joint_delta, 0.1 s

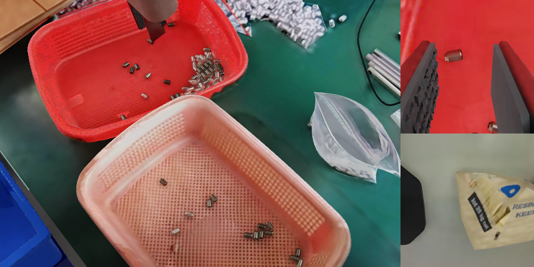R joints -53 65 89 -102 31 139 10, 421 -421 121, -2 -1 -100, -3 -100 1, 82. L joints 15 76 140 59 -51 -103 149, 555 269 63, 16 1 -99, 0 -100 -1, 23. Camera 293 -164 599, 32 38 -87, 77 -64 -1

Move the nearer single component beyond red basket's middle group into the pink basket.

L500488514496482516505501
